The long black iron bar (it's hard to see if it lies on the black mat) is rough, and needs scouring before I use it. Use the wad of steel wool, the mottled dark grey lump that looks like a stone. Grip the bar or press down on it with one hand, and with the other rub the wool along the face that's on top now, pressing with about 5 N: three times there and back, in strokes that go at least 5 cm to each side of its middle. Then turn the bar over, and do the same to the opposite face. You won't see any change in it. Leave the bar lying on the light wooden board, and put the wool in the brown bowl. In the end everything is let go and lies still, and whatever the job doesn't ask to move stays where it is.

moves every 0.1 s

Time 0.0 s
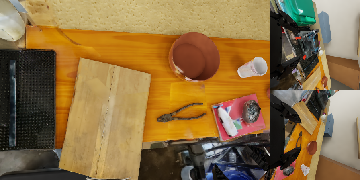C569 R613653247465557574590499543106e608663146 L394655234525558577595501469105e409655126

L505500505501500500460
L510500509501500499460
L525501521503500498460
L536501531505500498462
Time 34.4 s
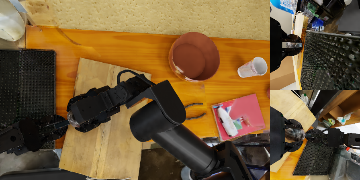C569 R520701270455586478456499590050e608648222 L511706266570566528463500593016e398646206

R536500517500506500490
R542500520500507500490
R544500520500508500490
R543500520500508499490
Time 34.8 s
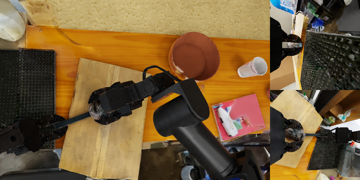C569 R536701276453586482464499593050e615644217 L511706266570566528463500593016e398646206

R541500519500507499490
R534500516500506500490
R528500513500505500490
R507500503500501500490
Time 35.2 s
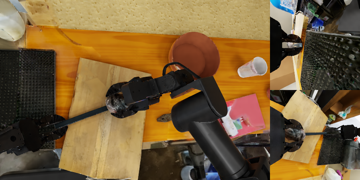C569 R547701281451586485470499595050e618642215 L511706266570566528463500593016e398646206

R490500496500499499490
R473499488500496499490
R463499483500494500490
R459500480499492501490
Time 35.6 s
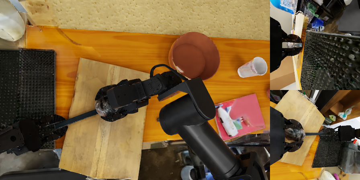C569 R537701277453587483465499594050e615644217 L511706266570566528463500593016e398646206

R458500480499492501490
R459500481500493500490
R461500481500493500490
R469499484499494500490
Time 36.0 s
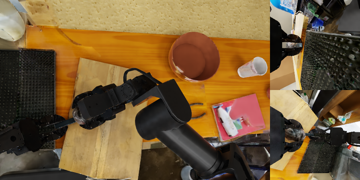C569 R521701271455587479457499590050e608648222 L511706266570566528463500593016e398646206

R475499487499496500490
R496500497500499500490
R513500505500501500490
R530499513500505500490
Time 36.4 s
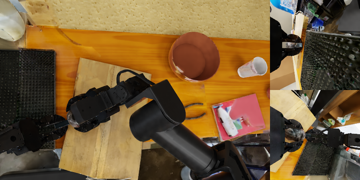C569 R520701270455586478455499589050e608648222 L511706266570566528463500593016e398646206

R537500517500507500490
R542500520500508499490
R544500520500508499490
R543500520500507500490
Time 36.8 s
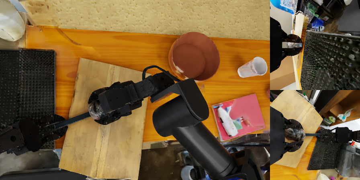C569 R536701276453586482464499593050e615644218 L511706266570566528463500593016e398646206

R541500519500507500490
R534500516500506499490
R528500513500505499490
R515500507
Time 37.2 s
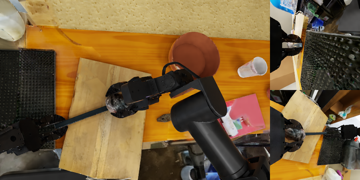C569 R547701281452586485470500595050e618642215 L511706266570566528463500593016e398646206

R507501503
R502501500
R502501500
R502501500
R502500500
R502500500
R502501500
R502501500
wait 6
R503494501
R504487502
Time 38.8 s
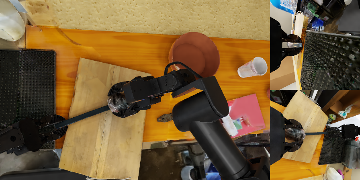C569 R548701281452587485471500596050e619641215 L511706266570566528463500593016e398646206

R515474511500505500490 L500493500
R523464520501509501490 L500486500
R538464532502517502490 L502484501
R547470537501522502490 L504485502
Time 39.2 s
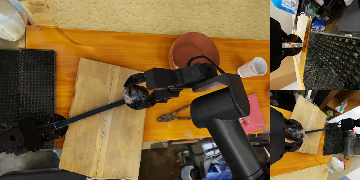C569 R560690289450586493488501599050e623637213 L511701266570566528463500593016e399645207

R553477541501527502490 L514490506
R552481541502530502490 L523494509
R554486540502531502490 L525501509
R554489539501532502490 L523505509
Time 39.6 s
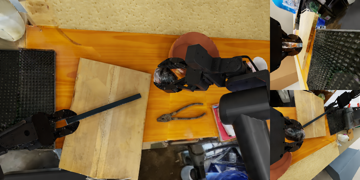C569 R583685304450585516532500595050e626633211 L520699269571565528463500593016e404647212

R554492539501532502490e497505502 L514510505
R553493540502531503490e492508507 L506513501
R551498540502529503490 L500511499
R552501540502527502490 L499508496
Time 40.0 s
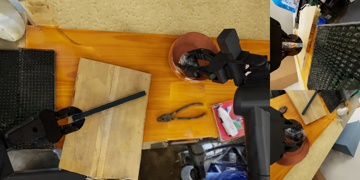C569 R607686319462584537569500572050e623635214 L523701271571564529463499593016e407649214

R545502536502522502490 L499506496499500501525
R539505532502517502490 L499506496499500501525
R524506521502510502490 L499505496499500501521
R511506512501505502490 L499505496499500501509
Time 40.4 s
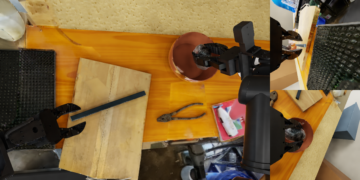C569 R621691329469584546583500556050e618635220 L523701271571565529463499593037e407649214

R503501507 L495499495
R500497504 L491492494
R498495503 L479476492
R498495503 L469464490
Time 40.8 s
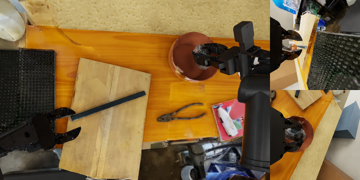C569 R622692329469584546584500555050e617635221 L517696267570566527463501593039e402645211

R498494503 L465458490
R499494503 L465459489
R499495502 L475470493
R499497501 L483481497
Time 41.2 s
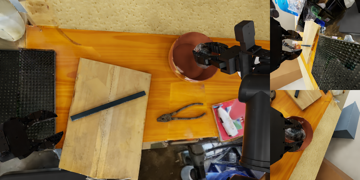C569 R621691330469583546583500555050e617635221 L505682263570565528463500593039e392636205

L492492497
L497497500
hold
hold
R497510501499500499490
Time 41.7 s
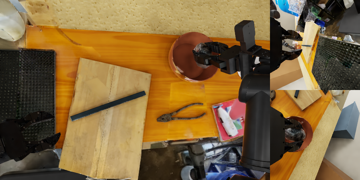C569 R621691330469583547583500555050e617635222 L504681263570565528463500593039e391635204

R495521501497500498490
R493533502496500497490
R493538503496500496490
R495529502497500498490
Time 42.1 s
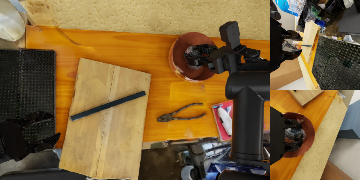C569 R619703331472586542583500555050e612637225 L504681263570565528463500593039e391635204

R497518502
R501508501
R500504500
R500502500
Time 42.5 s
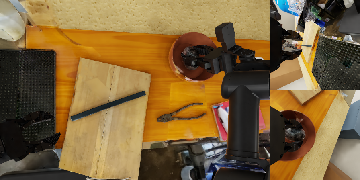C569 R618706331472586542583500555050e611638226 L504681263570565528463500593039e391635204

hold
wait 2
R500501500500500499531
R500500500500500499532
R501493497501500500527
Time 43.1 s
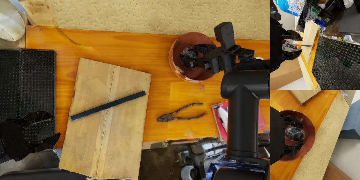C569 R618705331472586542583500555073e612638225 L504681263570565528463500593039e391635204

R504486495501500501512
R511466487503500502500
R514452480505500504500
R521448475506500503500
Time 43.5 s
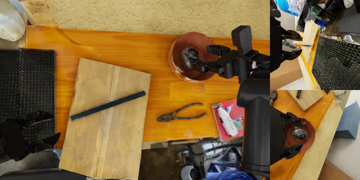C569 R622691325469583547583500555080e620636217 L504681263570565528463500593039e391635204

R522451471505500503500
R517466477504500502500
R512480485
R503494492
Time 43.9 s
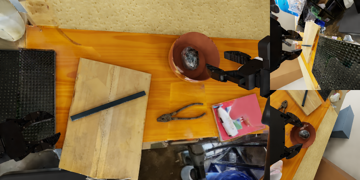C569 R628679318467580550583499555080e628633207 L504681263570565528463500593039e391635204

R501497497
hold
Re498504500
Re498504500
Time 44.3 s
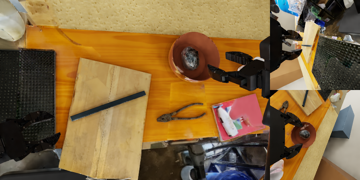C569 R628678317467580550583499555080e628633206 L504681263570565528463500593039e391635204

R498500500
hold
hold
hold
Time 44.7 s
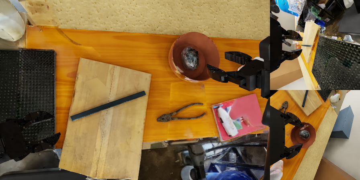C569 R628678317467580550583500555080e628633206 L504681263570565528463500593039e391635204

hold
hold
hold
hold
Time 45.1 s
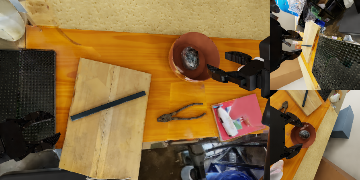C569 R628678317467580550583500555080e628633206 L504681263570565528463500593039e391635204

hold
hold
hold
hold
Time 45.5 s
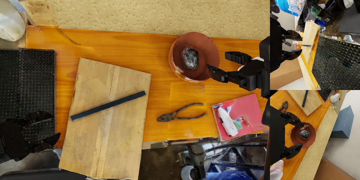C569 R628678317467580550583500555080e628633207 L504681263570565528463500593039e391635204

hold
hold
hold
hold
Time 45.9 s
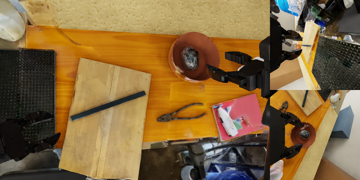C569 R628678317467580550583500555080e628633207 L504681263570565528463500593039e391635204

done
